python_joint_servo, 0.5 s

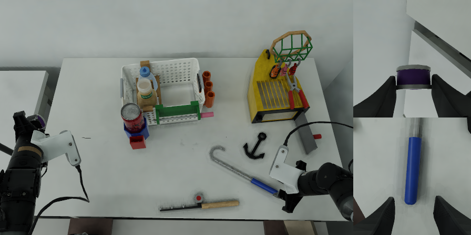R joints -7 71 -25 20 46 -86, 169 -266 55, 12 21 -97, 90 -44 2, 39. L joints 9 51 -40 22 30 68, 273 383 257, 78 34 -53, -54 -9 -84, 36. Camera 3 14 854, 44 3 -90, 2 -100 -3
right.servo_j([-0.128, 1.234, -0.430, 0.357, 0.799, -1.506])
right.gripper.move(0.039)
left.servo_j([0.150, 0.890, -0.700, 0.384, 0.525, 1.183])
left.gripper.move(0.036)

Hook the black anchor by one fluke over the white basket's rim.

right.servo_j([0.214, 1.253, -0.579, 0.037, 0.863, -1.279])
right.gripper.move(0.056)
left.gripper.move(0.025)
